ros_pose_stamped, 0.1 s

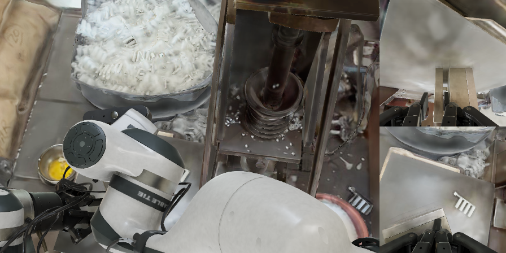R 507 100 200, 34 -9 -94, 16 -97 15, 1. L 423 162 163, 38 -67 -64, 87 49 0, 28. Camera 67 -63 1213, 48 6 -88, 12 -99 0
right_pose: {position: {x: 0.5070, y: 0.0995, z: 0.2002}, orientation: {x: 0.980, y: 0.094, z: 0.167, w: 0.061}}
right_gripper: {position: 0.0005}
left_pose: {position: {x: 0.4235, y: 0.1618, z: 0.1628}, orientation: {x: 0.457, y: 0.783, z: -0.213, w: 0.364}}
left_gripper: {position: 0.0280}

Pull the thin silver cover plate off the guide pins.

right_pose: {position: {x: 0.5051, y: 0.0993, z: 0.1970}, orientation: {x: 0.980, y: 0.095, z: 0.161, w: 0.061}}
right_gripper: {position: 0.0000}
left_pose: {position: {x: 0.4268, y: 0.1572, z: 0.1569}, orientation: {x: 0.456, y: 0.784, z: -0.213, w: 0.364}}
left_gripper: {position: 0.0279}
